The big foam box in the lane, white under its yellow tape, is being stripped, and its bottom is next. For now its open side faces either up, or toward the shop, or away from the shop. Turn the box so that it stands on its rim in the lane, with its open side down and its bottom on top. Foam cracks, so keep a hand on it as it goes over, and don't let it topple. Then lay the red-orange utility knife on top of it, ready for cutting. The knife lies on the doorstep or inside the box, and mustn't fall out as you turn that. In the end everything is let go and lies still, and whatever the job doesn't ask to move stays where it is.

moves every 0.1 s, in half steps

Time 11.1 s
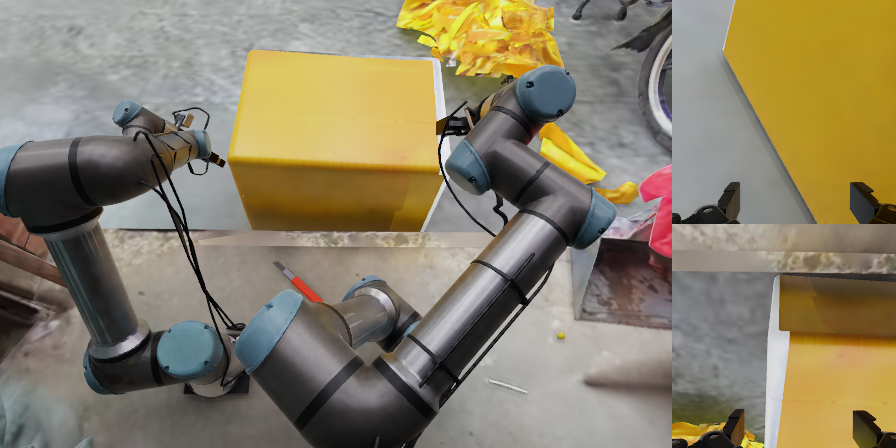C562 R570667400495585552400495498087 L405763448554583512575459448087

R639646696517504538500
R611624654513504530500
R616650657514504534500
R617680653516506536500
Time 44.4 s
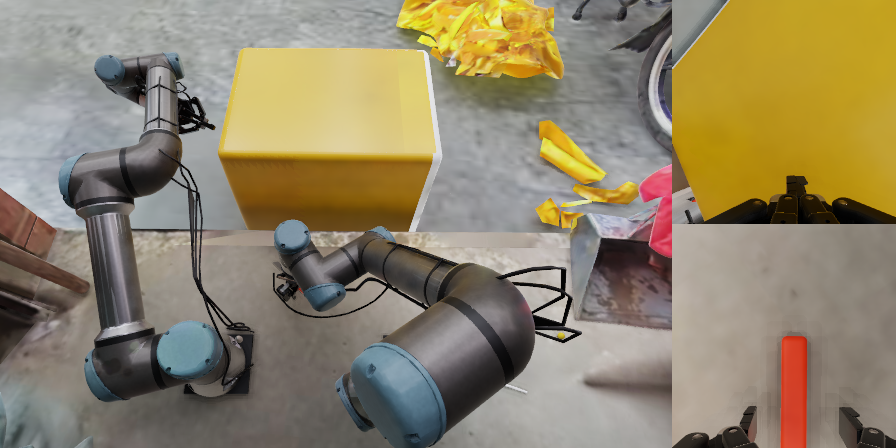C562 R478765344500600499433500426069 L405741466590530469543448574001

R504508497
R504508497
R502508498
R502508498
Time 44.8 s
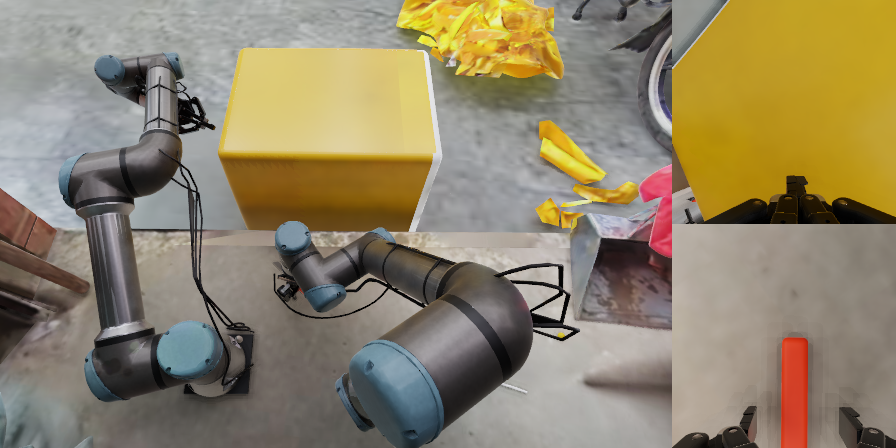C562 R478766344500600499433500426069 L405741466590530469543448574001

R502508498
R502510498
R502510498
R502508498
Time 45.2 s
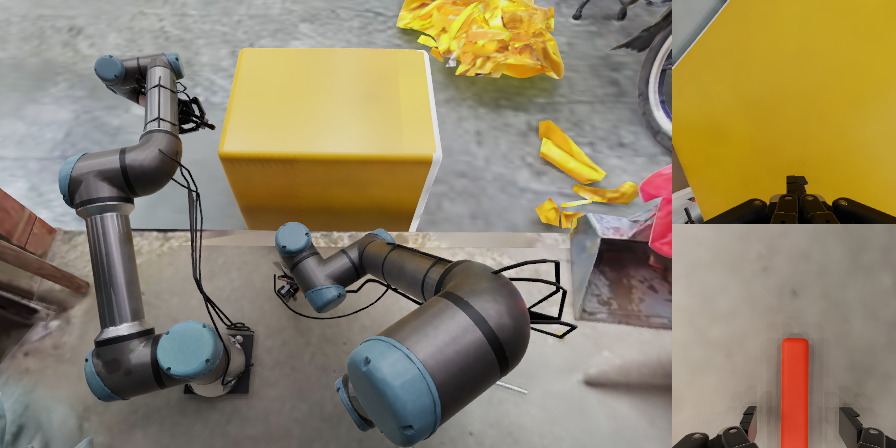C562 R479767344500600499433500426069 L405741466590530469543448574001

R500506498
R500502500
R500502500
hold
hold
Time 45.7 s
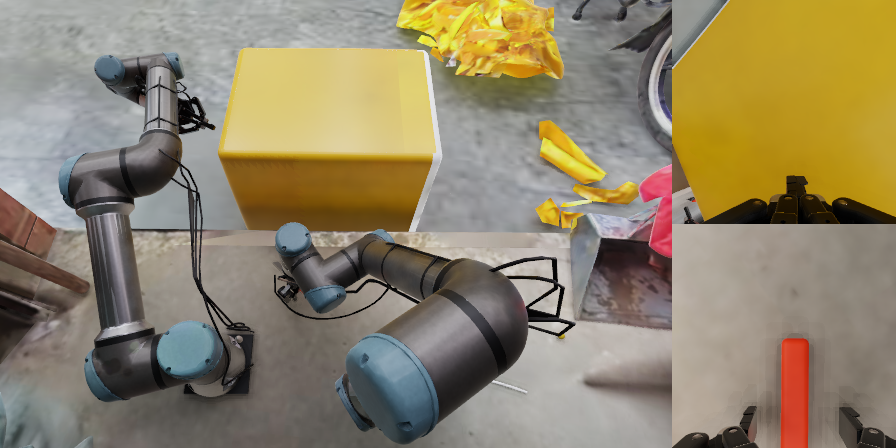C562 R479767344500600499433500426069 L405741466590530469543448574001

R500500500502500500460
R500500500502500500460
R500500498502500500460
hold
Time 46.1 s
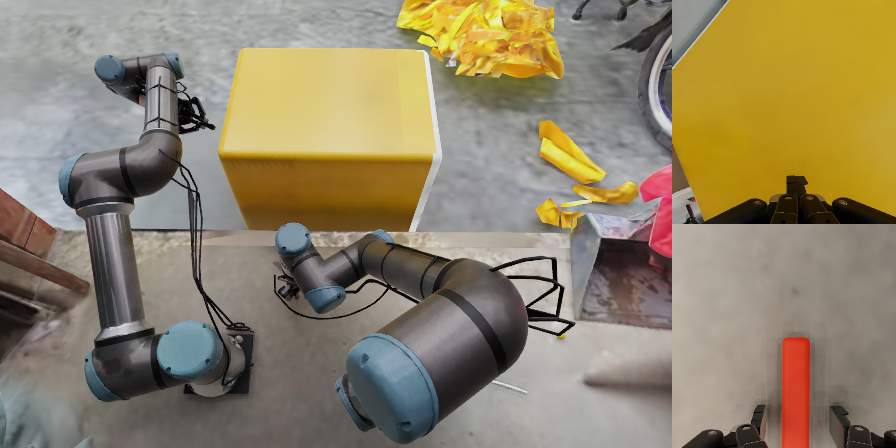C562 R479767344500600500433500426048 L405741466590530469543448574001

R502500498500500500460
R502500498500500500460
R502500498500500500470
R500500498500500500470
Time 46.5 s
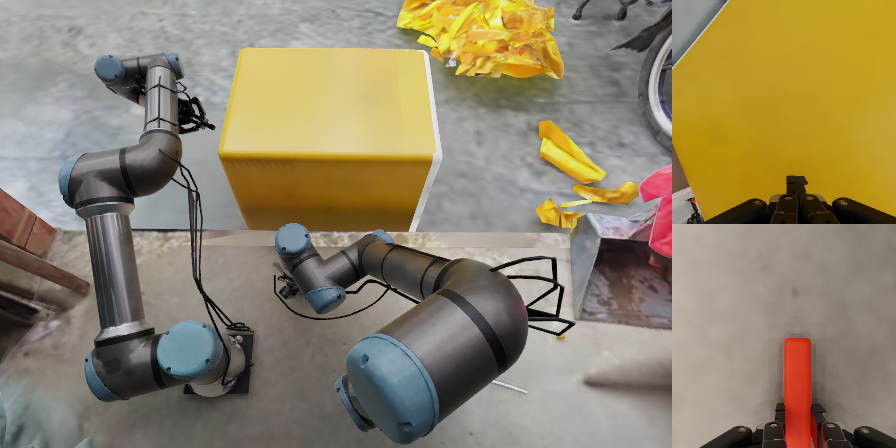C562 R479767344500600500433500426023 L405741466590530469543448574001

R500500498500500500477
R500500498500500500477
R500500498500500500477
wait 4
R503458506
R504414513
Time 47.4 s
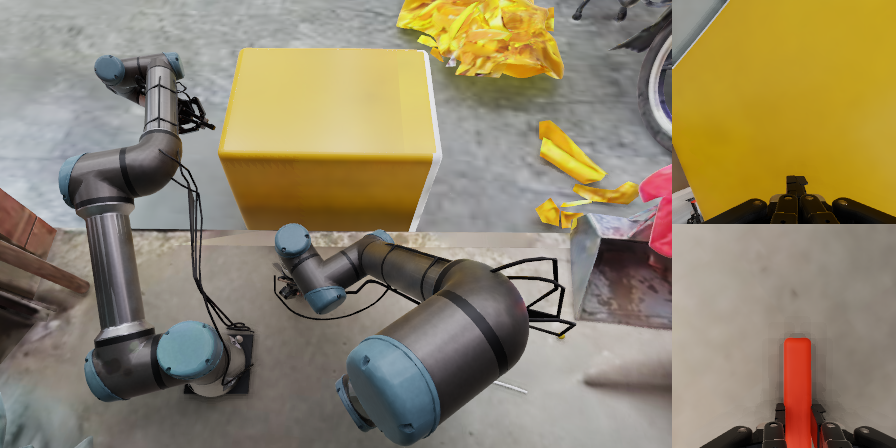C562 R479766344501600500433500426023 L405741466590530469543448574001

R507376529
R509350543500504502490
R511340555
R515334564500508502490
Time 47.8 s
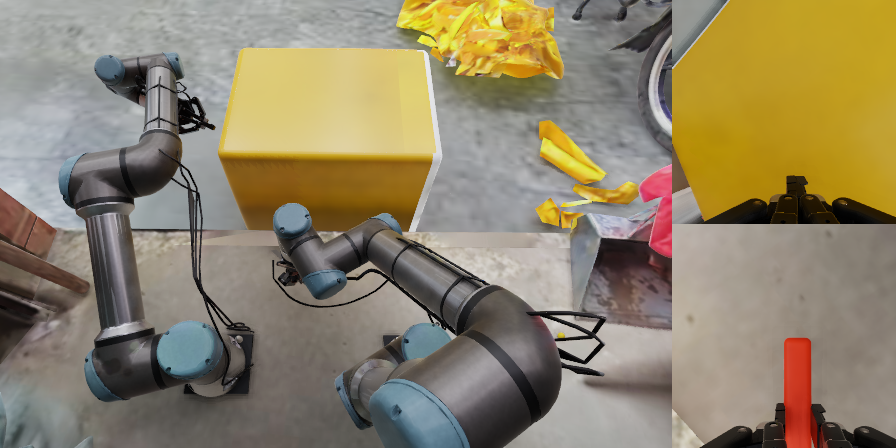C562 R479750348500600500432500427023 L405741466590530469543448574001

R516334570500508500490
R517334576500508500490
R520336580500508500490
R520338584500508500490
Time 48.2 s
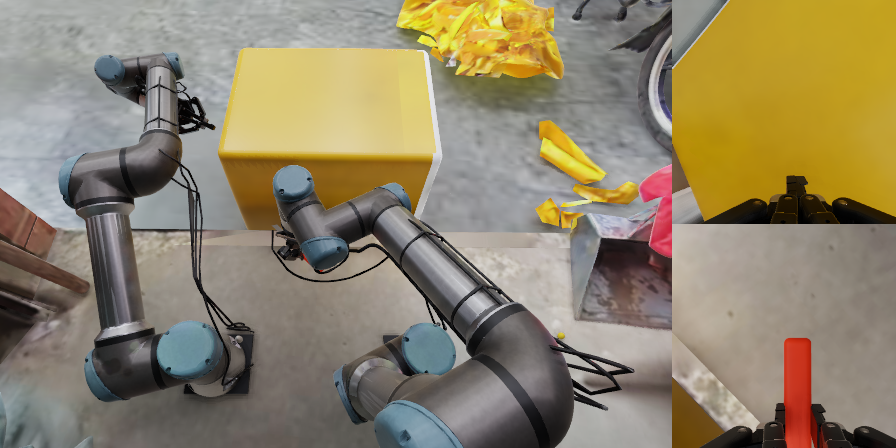C562 R481731357500600500430500429023 L405741466590530469543448574001

R521340588500508500490
R521342590500508500490
R522344592500508500490
R522346594500508500490
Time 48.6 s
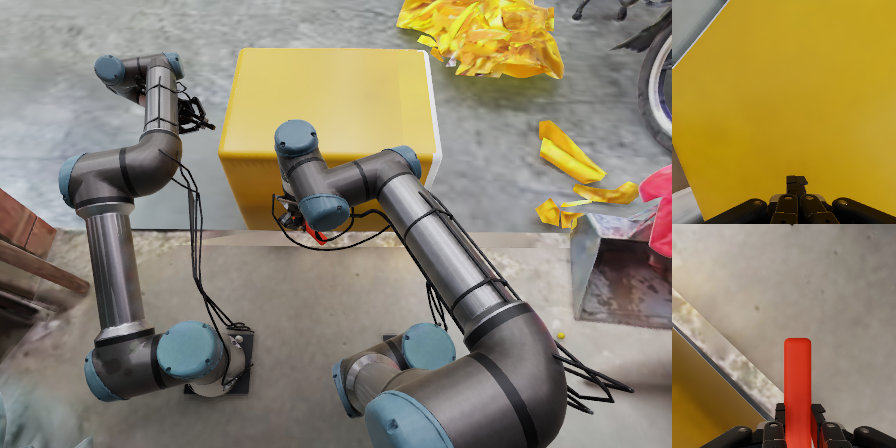C562 R483712368500600500427500431023 L405741466590530469543448574001

R522348596500508500490
R522348596500508500490
R519384574500506500490
R515420550
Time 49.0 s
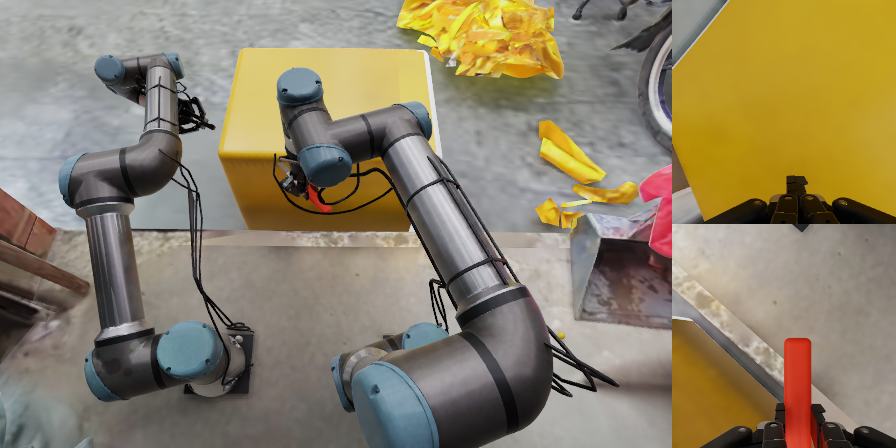C562 R486695378500600500425500434023 L405741466590530469543448574001

R509454529
R507478515
R503490508
R503496504
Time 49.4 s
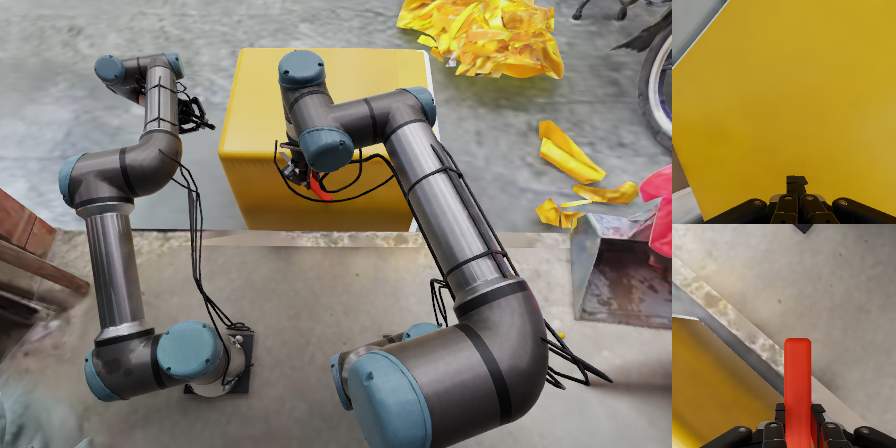C562 R487690381500600499425500434023 L405741466590530469543448574001

hold
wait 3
R501500518500502500490
R502496571500506500490
R508496645500514500490
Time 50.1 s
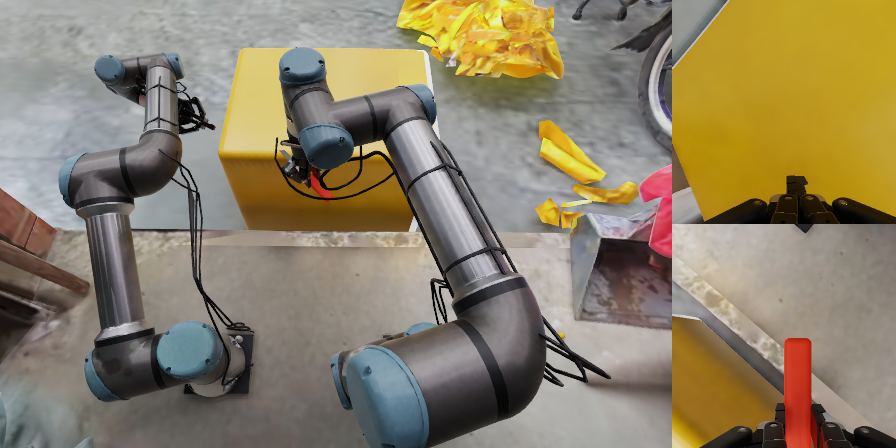C562 R487690384500600499424500435023 L405741466590530469543448574001

R522498727502520500490
R522500699502518500490
R538514747500522500490
R557532774500524500490
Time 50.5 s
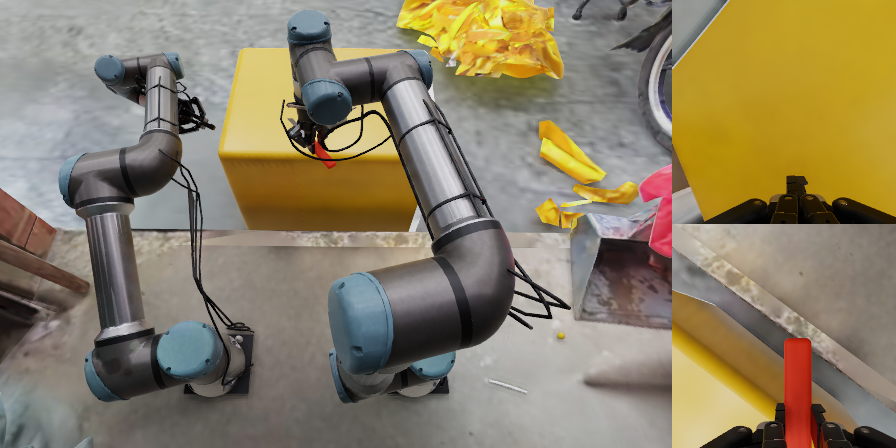C562 R489690409500600500419500441023 L405741466590530469543448574001

R550530723500520500490
R565546737500522500490
R571554717500520500490
R566552684500516500490
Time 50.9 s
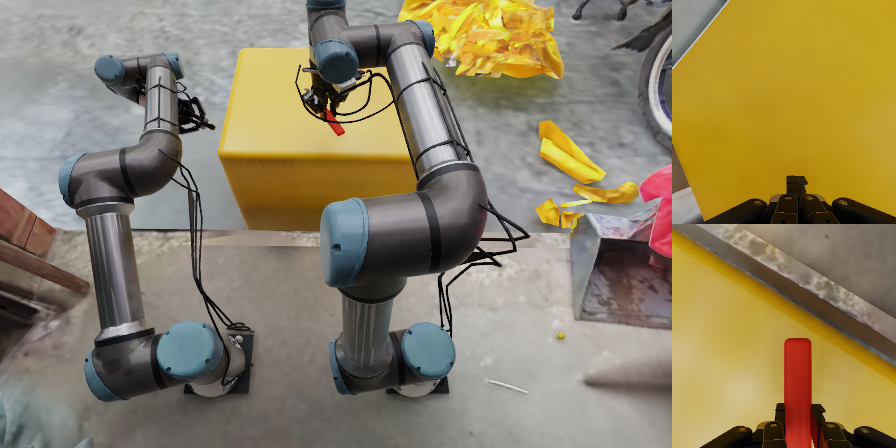C562 R497695438500600499414500449023 L405741466590530469543448574001

R549540632500512500490
R532526580500508500490
R518514544
R508508521
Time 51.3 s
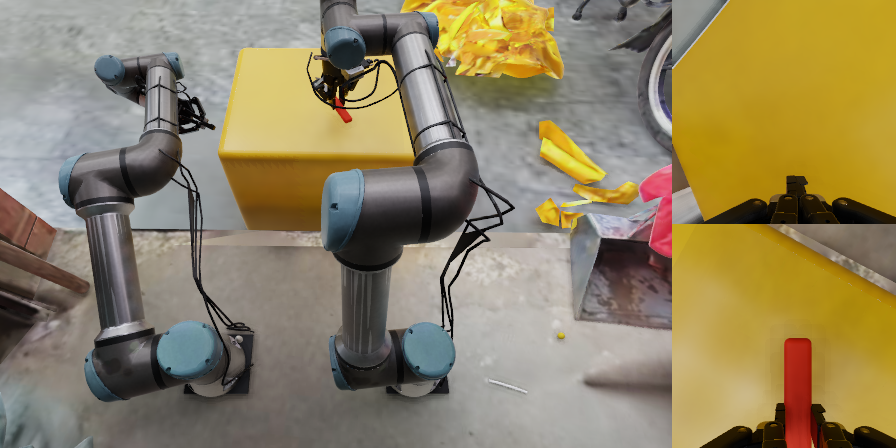C562 R501699450500600499412500452023 L405741466590530469543448574001

R504504510
R501502506
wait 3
R500504502
R500508500
R500510500
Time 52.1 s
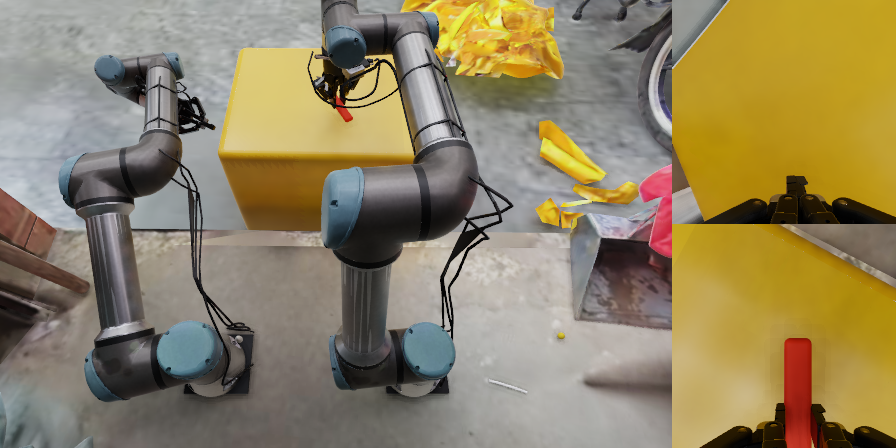C562 R502699451500600500412500453023 L405741466590530469543448574001

R500514500
R500516498
R500514498
R500514498
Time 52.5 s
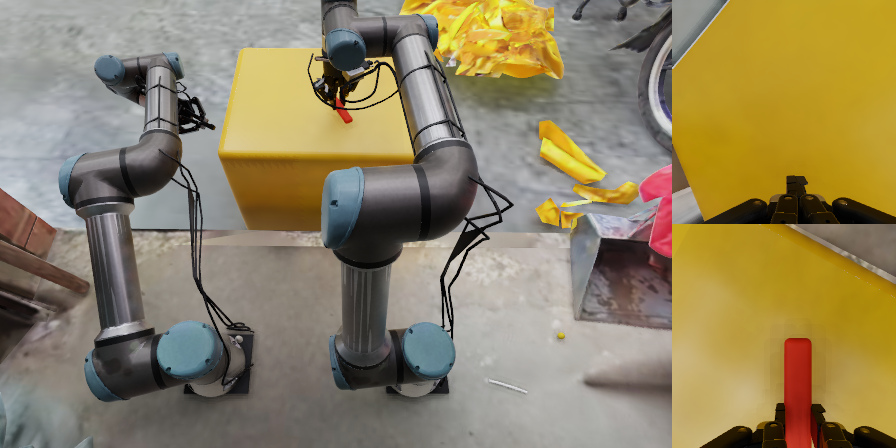C562 R502701451500600500412500453023 L405741466590530469543448574001

R500512498
R500512498
R500510500
R500510500
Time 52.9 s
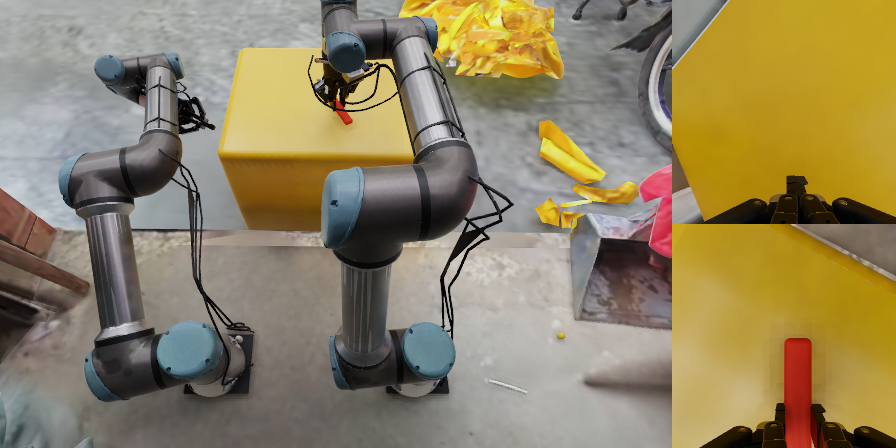C562 R502702451500600500412500453023 L405741466590530469543448574001

R500510500
R500510498
R500510498
R500510498
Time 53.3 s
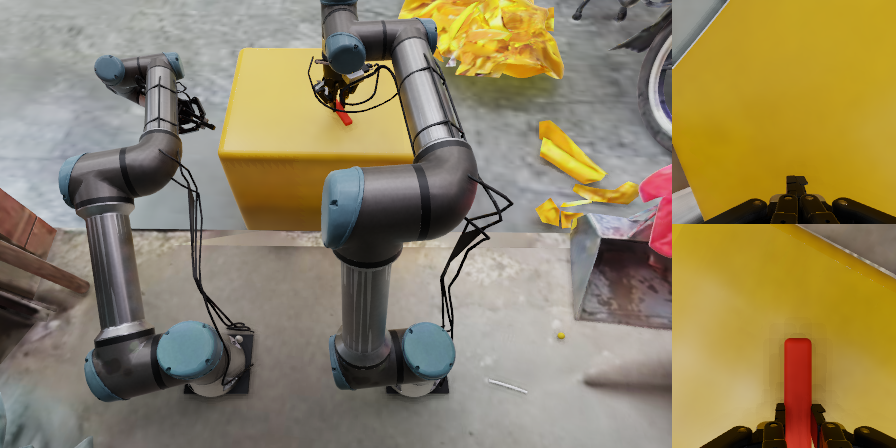C562 R502703451500600500412500453023 L405741466590530469543448574001

R500510498
R500510498
R500512498
R500510498
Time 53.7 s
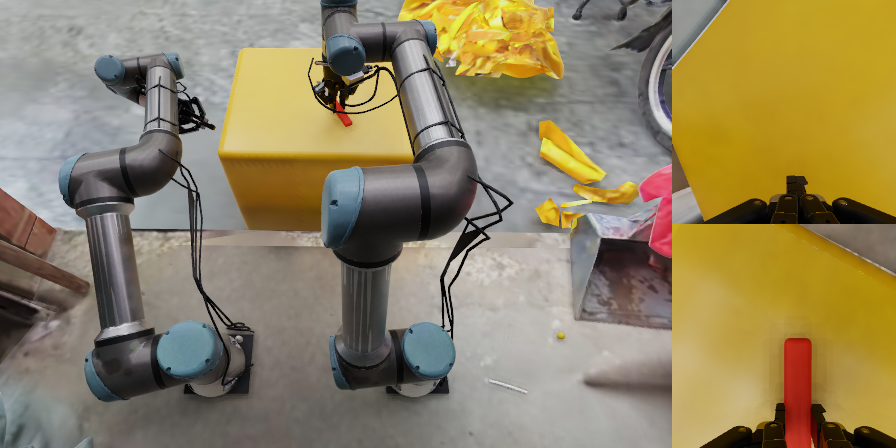C562 R502704451500600500412500453023 L405741466590530469543448574001

R500508498
R500504498
hold
hold
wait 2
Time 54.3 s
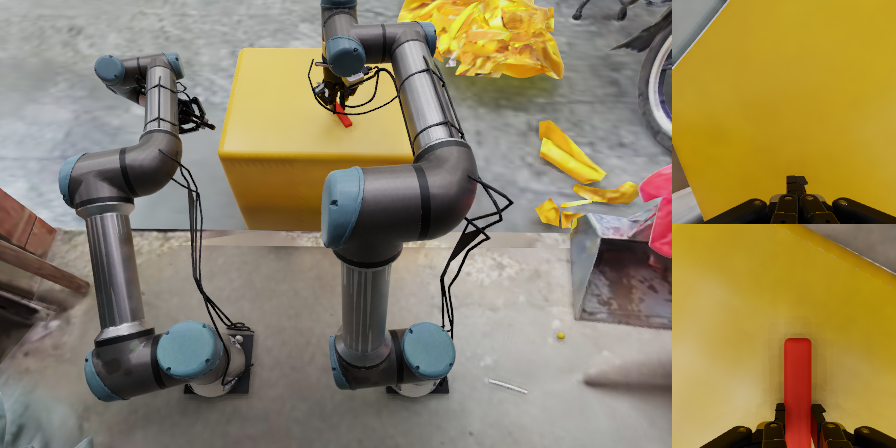C562 R502704451500600500412500453023 L405741466590530469543448574001

R500502500500500500536
R500502500500500500536
R500500500500500500536
R500500500500500500536
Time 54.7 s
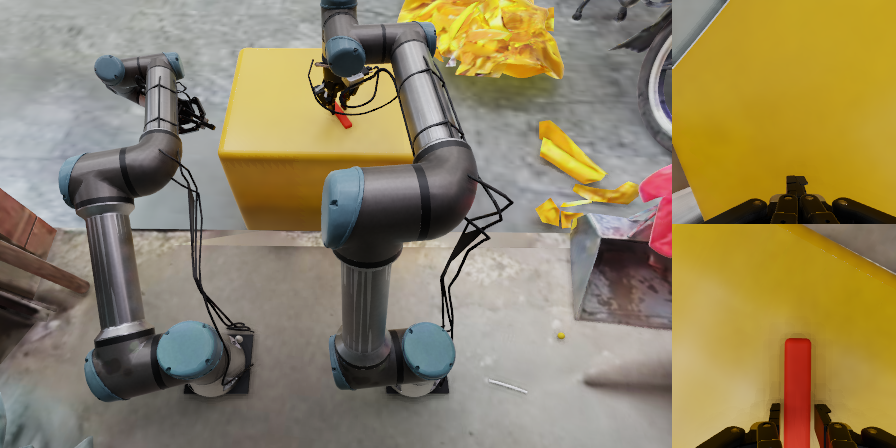C562 R502705451500600499412500453038 L405741466590530469543448574001

R500500500500500500528
R500500500500500500514
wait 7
R504454485
R509410470
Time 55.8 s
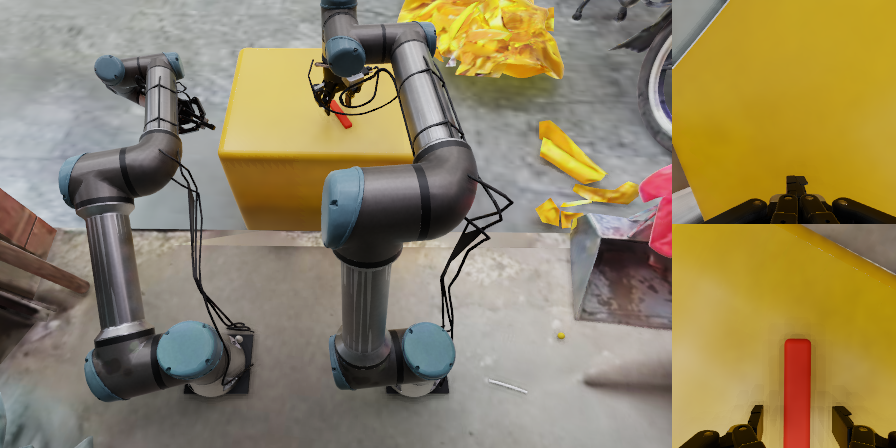C562 R502704450500600499412500453059 L405741466590530469543448574001

R513364455
R517332446
R515362455
R511402468
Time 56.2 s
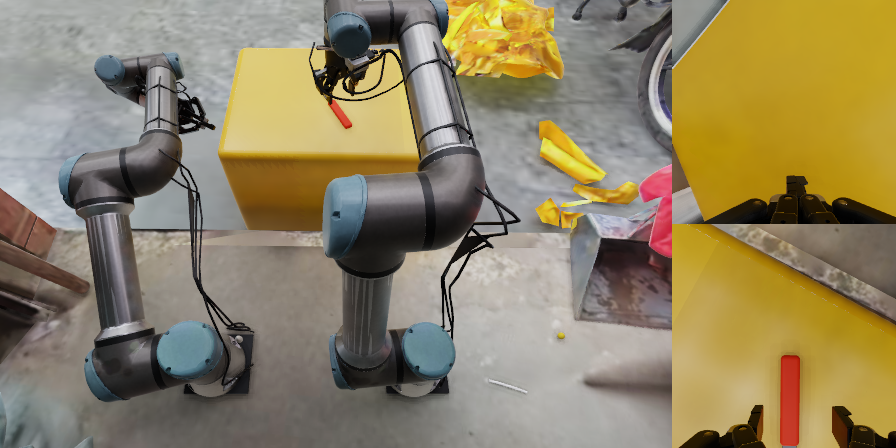C562 R503688445500600499412500453059 L405741466590530469543448574001

R507442481
R502468489
R501482496
R502488498
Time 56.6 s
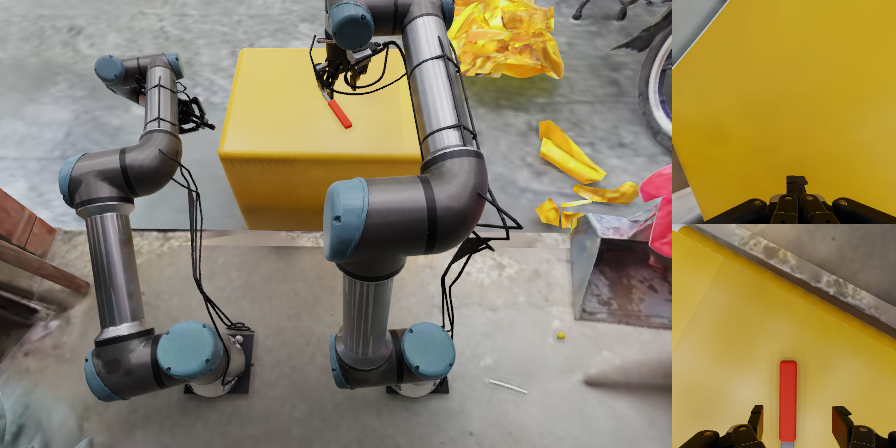C562 R504683444500600499412500453059 L405741466590530469543448574001

R500492498
R500492500
R500494500
R500494500
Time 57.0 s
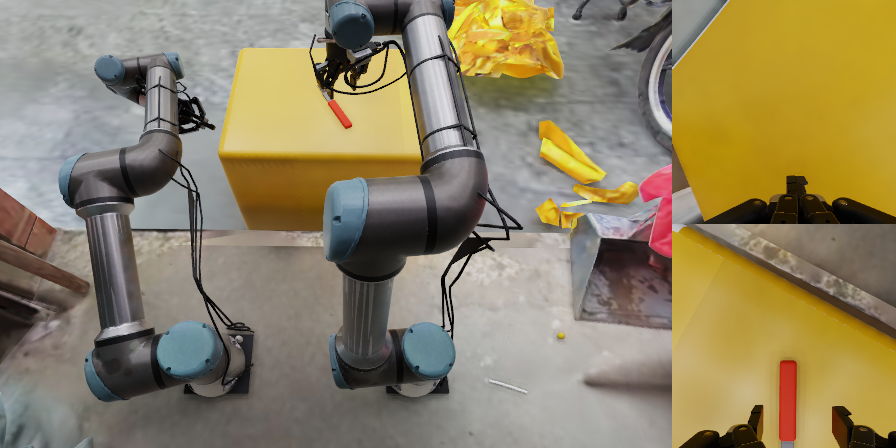C562 R504683444500600499412500453059 L405741466590530469543448574001

R500494500
R500494500
R500494500
R500496500
